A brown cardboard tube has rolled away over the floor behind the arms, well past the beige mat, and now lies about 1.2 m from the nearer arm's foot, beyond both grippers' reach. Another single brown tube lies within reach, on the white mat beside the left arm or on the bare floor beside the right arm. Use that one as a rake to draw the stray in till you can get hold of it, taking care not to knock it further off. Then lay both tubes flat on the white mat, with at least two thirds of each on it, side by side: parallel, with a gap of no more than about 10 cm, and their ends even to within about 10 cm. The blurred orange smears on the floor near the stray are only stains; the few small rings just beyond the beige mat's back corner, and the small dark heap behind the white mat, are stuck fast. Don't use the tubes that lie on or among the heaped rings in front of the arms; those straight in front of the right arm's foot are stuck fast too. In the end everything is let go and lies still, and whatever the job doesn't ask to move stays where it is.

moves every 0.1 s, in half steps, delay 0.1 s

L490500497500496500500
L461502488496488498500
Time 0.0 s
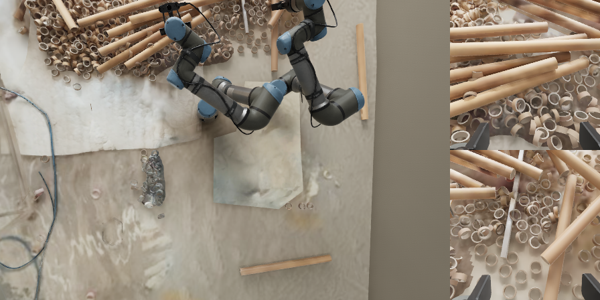C595 R587773419488587547597500526088 L454772386489587548597499525088

L416506472494474495500
L374510452491460491500
L340512427489446489500
L315516396485438485500
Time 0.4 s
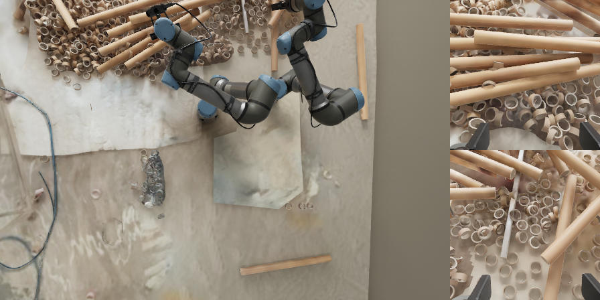C595 R587773419488587547597500526088 L437774380484589542591496542088

L302520361486430483500
L300524324486424481500
L309528291486418479500
L328532259486416477500
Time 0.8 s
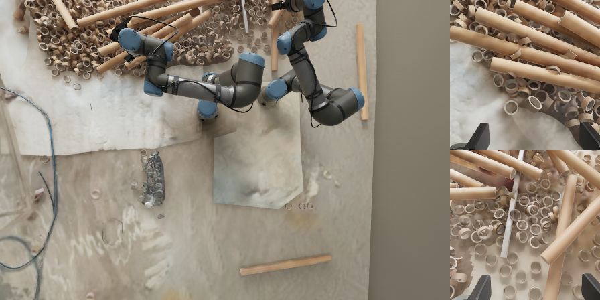C595 R587773419488587547597500526088 L402778353479595525562493578088

L356536235488416477500
L388538220490418477500
L422540217492420477500
L458538223494426477500
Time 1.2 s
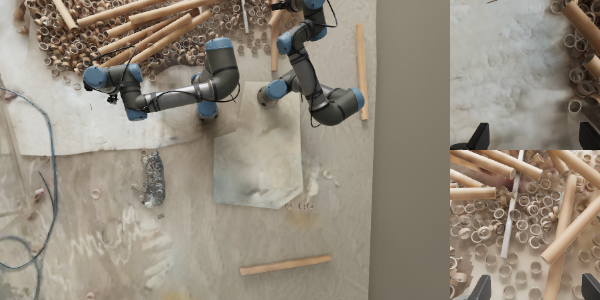C595 R587773419488587547597500526088 L376784305485599508513494599088

L488536244494434479500
L509534274496442482500
L519530315497452486500
L523522360499464490500
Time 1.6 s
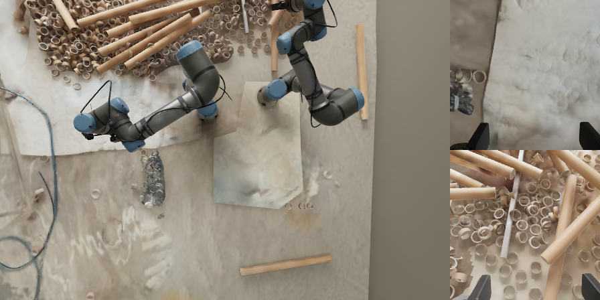C595 R587773419488587547597500526088 L374791260496600501472498596088

L518512415499478494500
L510504463500490498500
L503500490
hold
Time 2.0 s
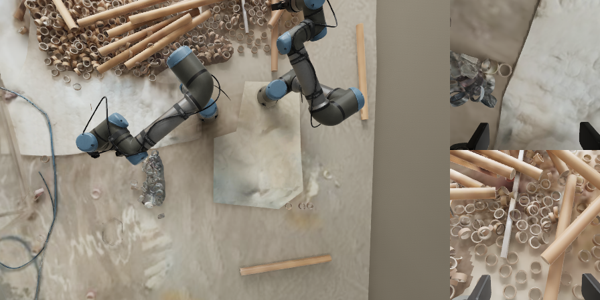C595 R587773419488587547597500526088 L377794245500600500459500591088

hold
hold
R509498507
R532490523500502504500
R564482546501504508500
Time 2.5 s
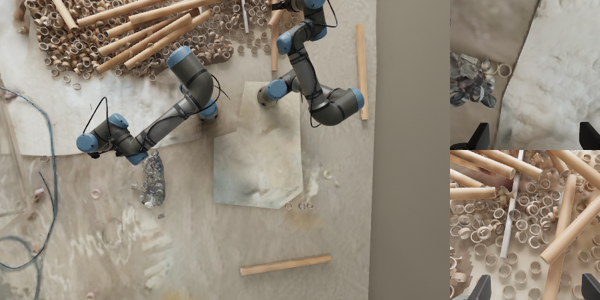C595 R588773420487587547597500526088 L377794245500600501459499591088

R597474561503506510500
R614472565505506511500
R613472555507504509500
R583480536507502507500
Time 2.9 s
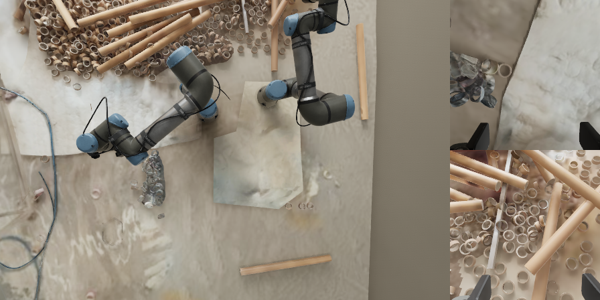C595 R605769430484586549597506523088 L377794245500600501459499591088

R541490516
R510496505
hold
hold
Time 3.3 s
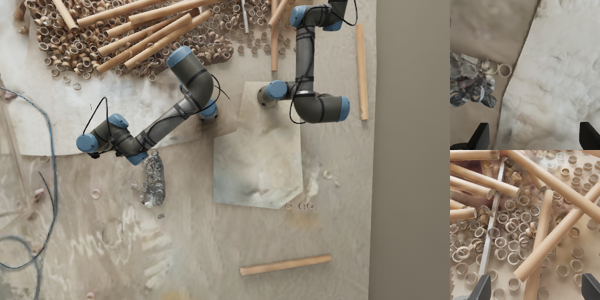C595 R613767433482584551597507522088 L377794245500600501459499591088

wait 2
R504500502
R517504508498500498500
R539510514
R563518518494500497500
R584526522492498497500
R606534524490498497500
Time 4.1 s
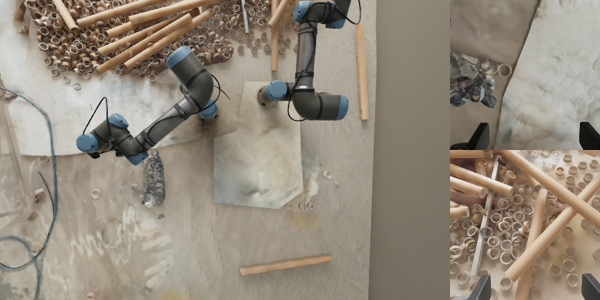C595 R621769436483585550597506522088 L377794245500600501459499591088

R628540522492496499500
R651548516492498501500
R674554506494498503500
R694564490494498503500
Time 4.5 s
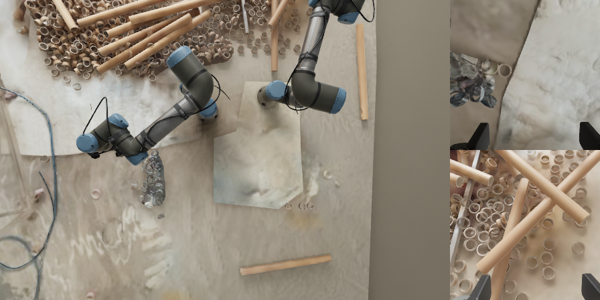C595 R645776440483588545597507524088 L377794245500600501459499591088

R712570472497498506500
R724578449501498508500
R734584424505500511500
R737590396509502511500
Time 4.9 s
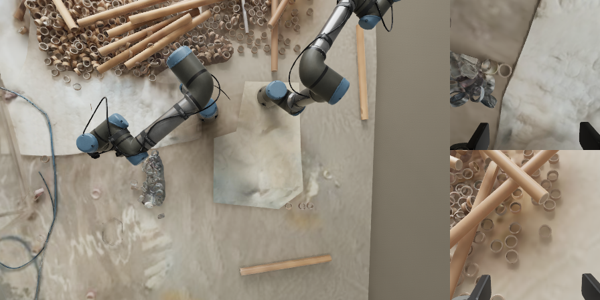C595 R685789434479587544596511525088 L377794245500600501459499591088

R735594369513504509500
R728598343517506508500
R714602319522508506500
R694602299524510502500
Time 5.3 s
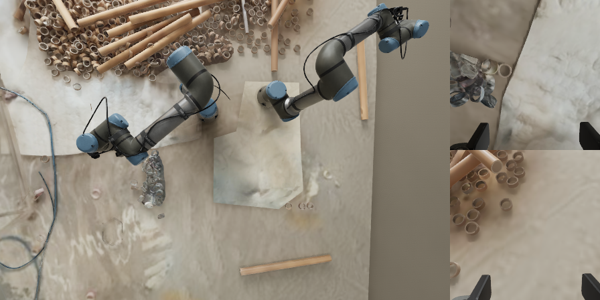C595 R728807409476582552596514523088 L377794245500600501459499591088

R671602285526512500500
R647598279524512496500
R623596281525514494500
R596588288523514492500
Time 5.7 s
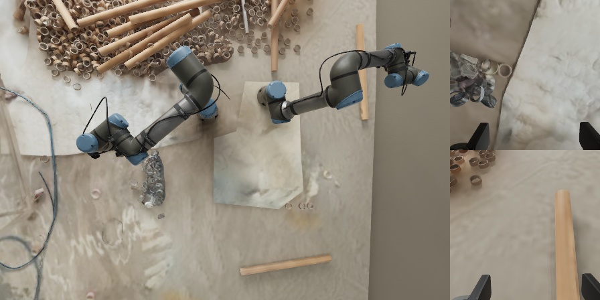C595 R758825370480572566598510518088 L377794245500600501459499591088

R573582304521514492500
R552570328517512492500
R535558359513510493500
R522542394511508495500
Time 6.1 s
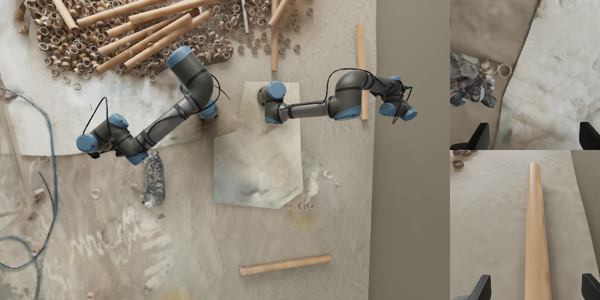C595 R772839336490564576599503511088 L377794245500600501459499591088

R512526435506506497500
R505512472
R501504494
hold
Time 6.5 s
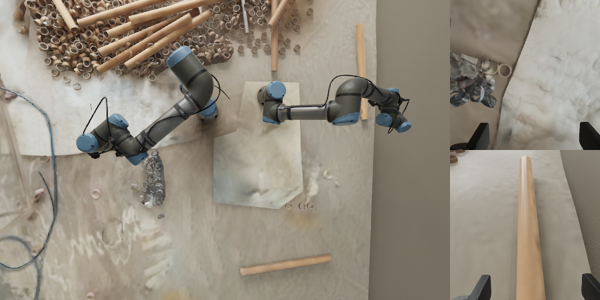C595 R774843325494562579600500508088 L377794245500600501459499591088

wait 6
R502554498498498500500
R500656498494498499500
R496696498492496499500
R494628499
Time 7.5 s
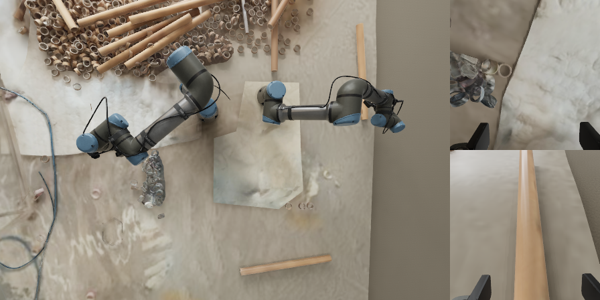C595 R774860324494563577600500508088 L377794245500600501459499591088

R498536500
hold
hold
hold
R500498500500500500460
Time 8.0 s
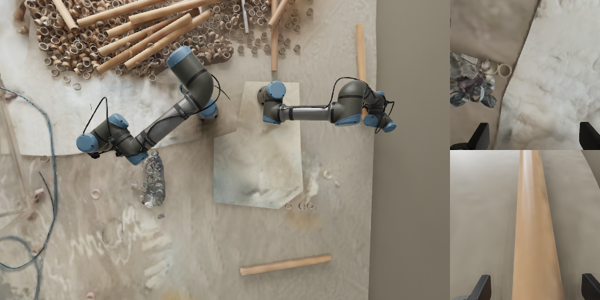C595 R773870324493564576600500509088 L377794245500600501459499591088

R500498500500500500460
R500498500500500500460
R500498500500500500460
R500498500500500500468
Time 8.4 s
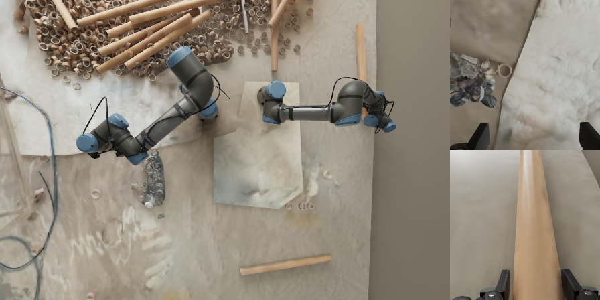C595 R773870324493564576600500509050 L377794245500600501459499591088

R502500500500500500476
R502500500500500500476
R502500500500500500476
hold
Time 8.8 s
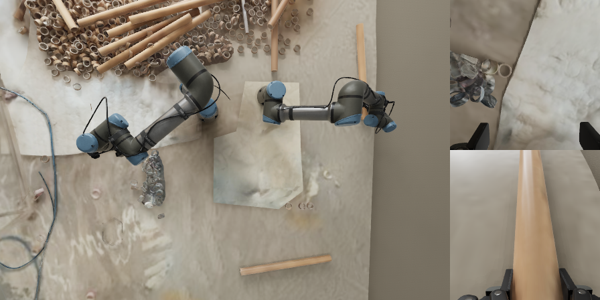C595 R774870324493564576600500509046 L377794245500600501459499591088

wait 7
R504470500
R512398499
R516304500
R508244499498500498490
R492248501
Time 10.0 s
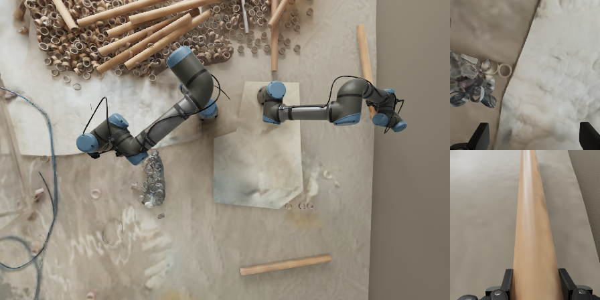C595 R775848324492564576600501509046 L377794245500600501459499591088

R484318500496500498490
R488412501
R496476500
hold
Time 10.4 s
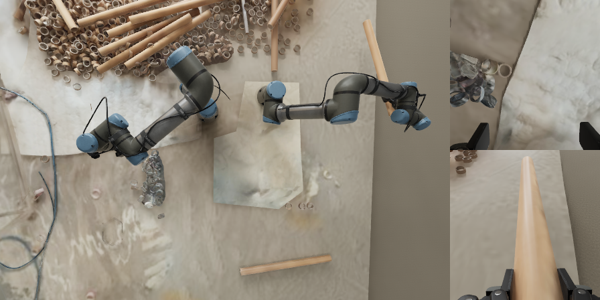C595 R774820324493566575600500509046 L377794245500600501459499591088

R500496500
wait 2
R503496490500504500490
R512494463498512500490
R524492420496524500490
R534488375494538497490
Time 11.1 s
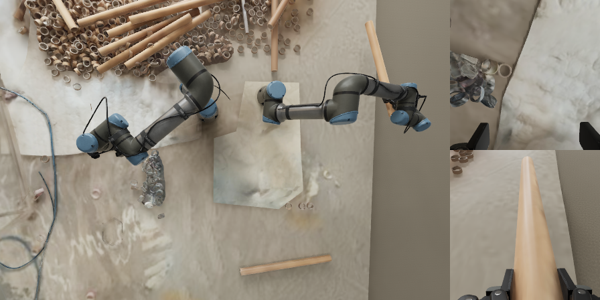C595 R775819320496566575600500505046 L377794245500600501459499591088

R540480335492550497490
R537474303492560497490
R527466274492568497490
R516456248494574495490
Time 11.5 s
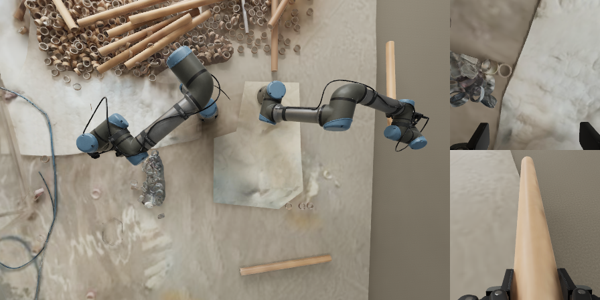C595 R782815290521569569596498473046 L377794245500600501459499591088

R497448233497578494490
R478442225501580492490
R455436227503580488490
R435432235505578486490
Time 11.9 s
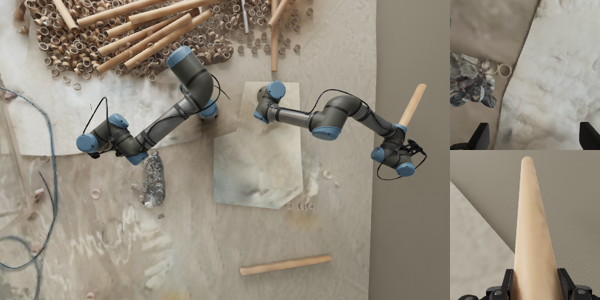C595 R781806241554569549571494430046 L377794245500600501459499591088

R419430253505574486490
R411432277507566487490
R410438309507558487490
R416446343505546486490
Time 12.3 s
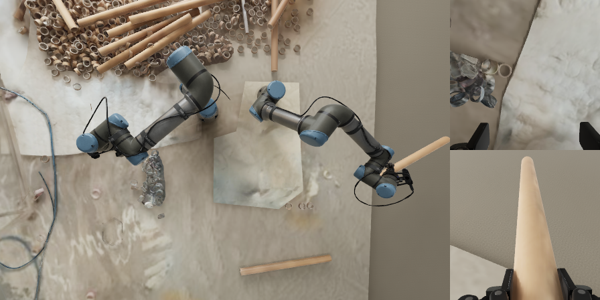C595 R766794197576562521532493406046 L377794245500600501459499591088

R432460387503536488490
R456474432503520492490
R481486472500510496490
R495496491
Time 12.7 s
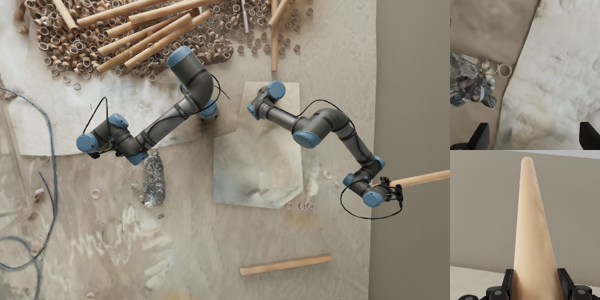C595 R755787178583556507512494401046 L377794245500600501459499591088

hold
hold
hold
R490508473500506502490
R465534398500524504490
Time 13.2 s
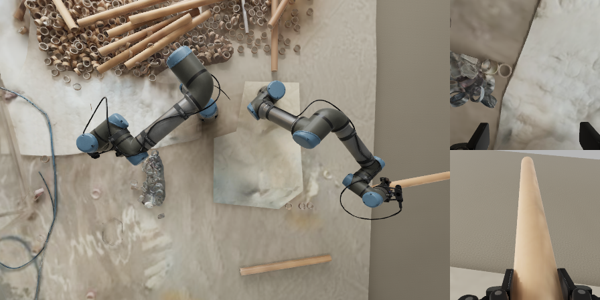C595 R755787177583556506511494401046 L377794245500600501459499591088

R419572294499552506490
R360610198499578506490
R390580285500556504490
R344590260500566502490
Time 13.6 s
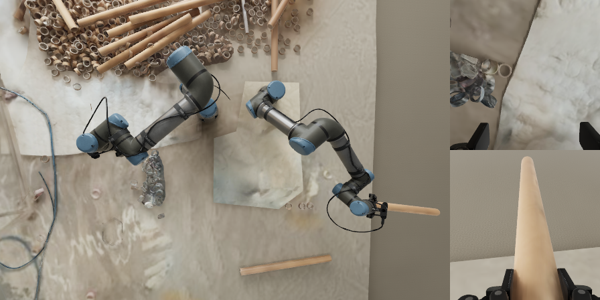C595 R739800140578559479478493403046 L377794245500600501459499591088

R275606222498584498490
R292596253498576498490
R258598280497578494490
R207602286493586487490
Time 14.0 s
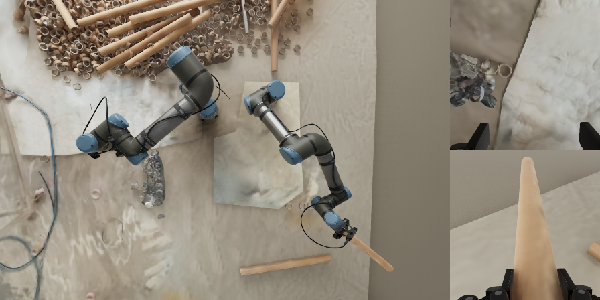C595 R705816097561558446438493422046 L377794245500600501459499591088

R232592312493576489490
R242584363493566489490
R241576391491564487490
R266566406493558489490
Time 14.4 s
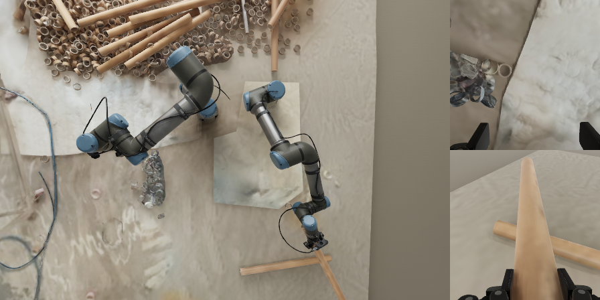C595 R657832065533551421409495459046 L377794245500600501459499591088

R326550447493540491490
R392532472495526493490
R406526475496522496490
R476508496
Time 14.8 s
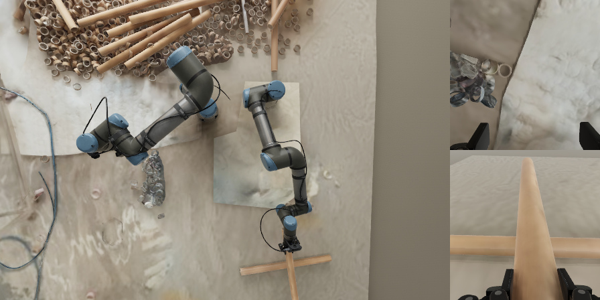C595 R623841054513546412401500485046 L377794245500600501459499591088

R500502500
hold
hold
hold
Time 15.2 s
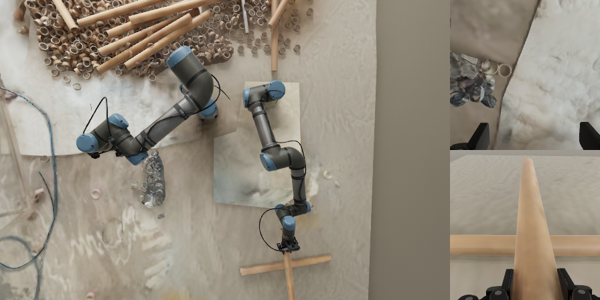C595 R622841054512546412401500486046 L377794245500600501459499591088

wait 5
R501532494504500500490
R501590488510500501490
R501618486514500501490
R501582494510500501490
R500528498
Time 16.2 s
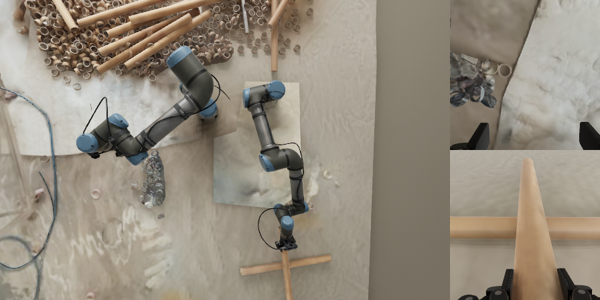C595 R622854052512551415401500486046 L377794245500600501459499591088

R500508502
R500506500
R500506502
R500506502
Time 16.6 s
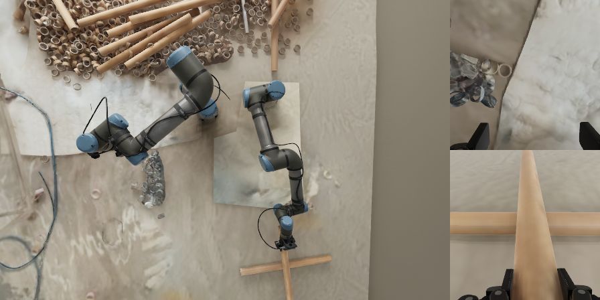C595 R622856052512551415401500486046 L377794245500600501459499591088

R500506502
hold
hold
R500500502
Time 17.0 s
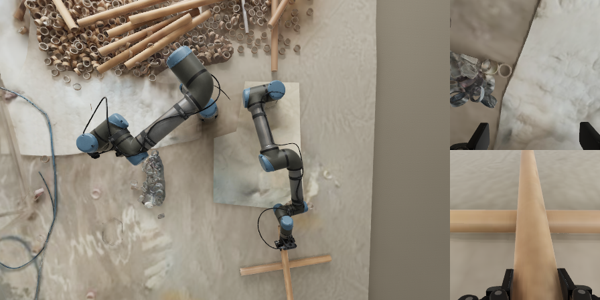C595 R622857052512552415401500486046 L377794245500600501459499591088

R499500506
R501500514
R500500522
R501498532502498500490
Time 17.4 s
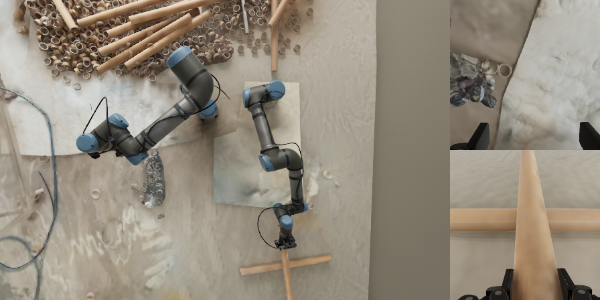C595 R622857054512552415401500486046 L377794245500600501459499591088

R500498542
R501498554502496500490
R498498564502496502490
R497498576
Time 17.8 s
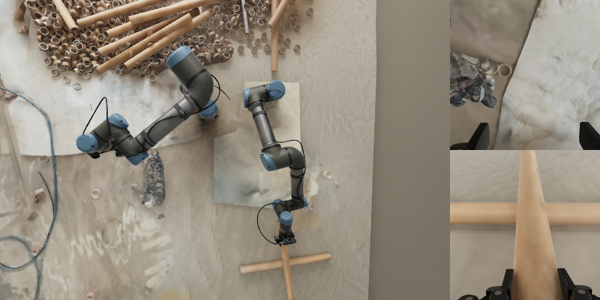C595 R622857062513553416401500485046 L377794245500600501459499591088

R496496588502496500490
R492496602502496500490
R489494613504496500490
R484494625504496502490
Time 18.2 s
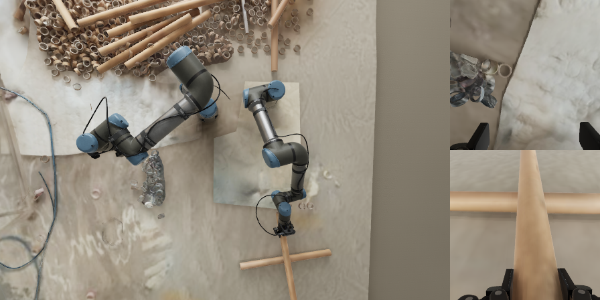C595 R620858079515555418402500482046 L377794245500600501459499591088

R483494635
R481494643502494500490
R478494649
R476492652502494500490
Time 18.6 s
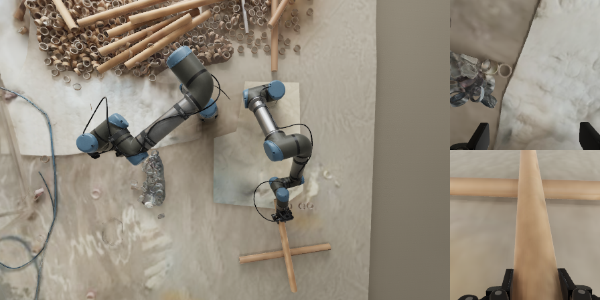C595 R617857104517557419402500480046 L377794245500600501459499591088

R473492654
R474490652504496500490
R474490648
R473490642502496500490
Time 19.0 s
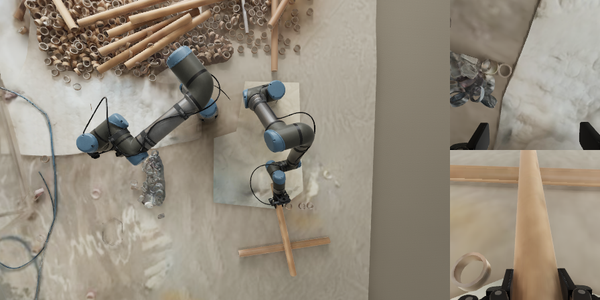C595 R612856133518558421403500478046 L377794245500600501459499591088

R474492632
R477494618502496502490
R480494603
R484494585
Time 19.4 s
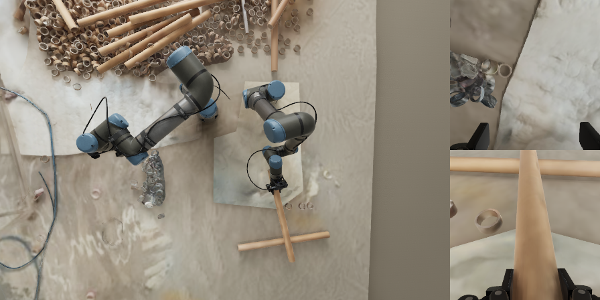C595 R607855156520559422403500476046 L377794245500600501459499591088

R488494563
R492496537
R497498514
hold
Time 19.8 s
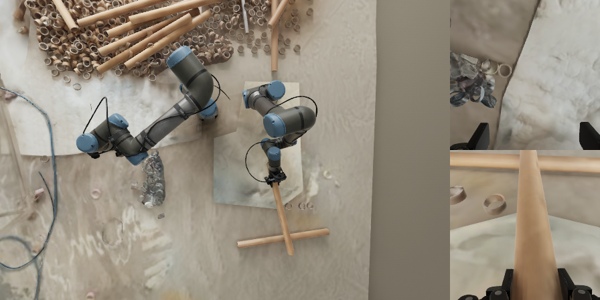C595 R605855167520560422403500475046 L377794245500600501459499591088

hold
hold
hold
R500462498490498497490
R500396496471498491490
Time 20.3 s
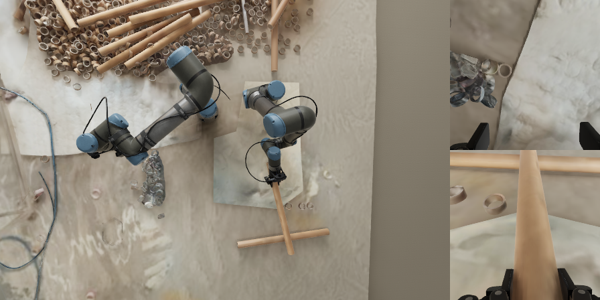C595 R605854167520559422403500475046 L377794245500600501459499591088

R500368500463498490490
R500416502476500494490
R500474502492500499490
hold
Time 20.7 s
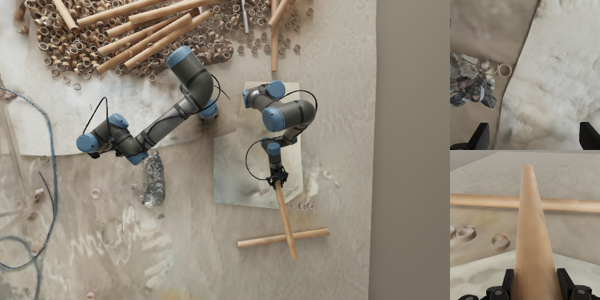C595 R605837167523544413403500474046 L377794245500600501459499591088

hold
hold
hold
R501502492502498500490
R505504466502494500490
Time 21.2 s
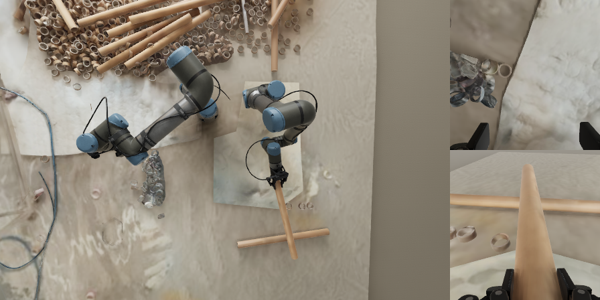C595 R606837167523544413403500474046 L377794245500600501459499591088

R511506429502490500490
R512510395500484500490
R508512372500480500490
R499514359498478500490
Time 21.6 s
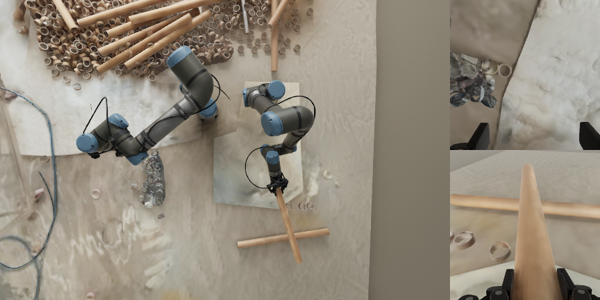C595 R607839153529545416406500467046 L377794245500600501459499591088

R487512356498476498490
R475510361496476498490
R464506372496476498490
R458504390496480498490
